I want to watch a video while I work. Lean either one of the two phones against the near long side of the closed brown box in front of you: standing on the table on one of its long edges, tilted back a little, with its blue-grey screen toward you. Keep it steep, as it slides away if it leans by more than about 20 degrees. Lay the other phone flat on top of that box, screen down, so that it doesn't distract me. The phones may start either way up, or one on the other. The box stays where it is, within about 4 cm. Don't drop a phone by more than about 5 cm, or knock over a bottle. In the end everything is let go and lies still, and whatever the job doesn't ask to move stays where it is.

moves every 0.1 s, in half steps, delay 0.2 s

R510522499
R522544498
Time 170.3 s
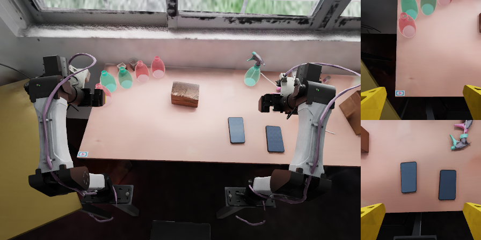C560 R594664358503589545600498496094 L416661364501586550600499500094

R532568497502502500500
R536572499
R535568505510498499500
R523538510512496499500
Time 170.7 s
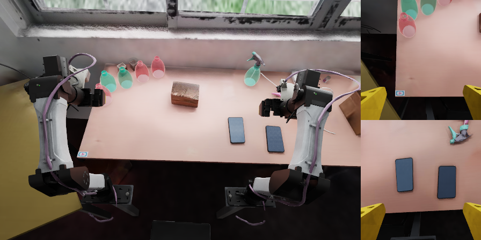C560 R598673357504591541600499493094 L416661364501586550600499500094

R523540512514496497500
R527546512514496497500
R533564505512498499500
R525546508510496499500
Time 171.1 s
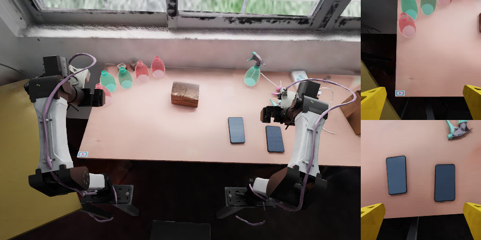C560 R602683357505590543600498492094 L416661364501586550600499500094

R525544512512494499500
R527546514512494497500
R533566507510496499500
R523548508508496499500
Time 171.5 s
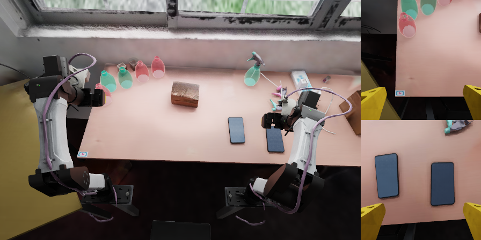C560 R607693356506590544600499491094 L416661364501586550600499500094

R525548512510496499500
R529554514510496497500
R535574507508498499500
R525558506506496500500
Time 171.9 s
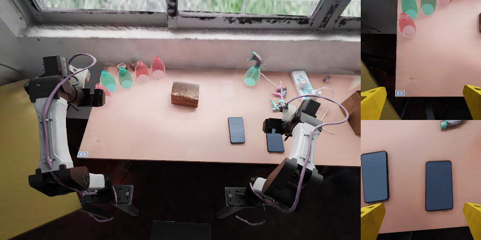C560 R612703356507589546599498490094 L416661364501586550600499500094

R525552510508496499500
R525546514510496499500
R527552510508496499500
R521550506506496502500
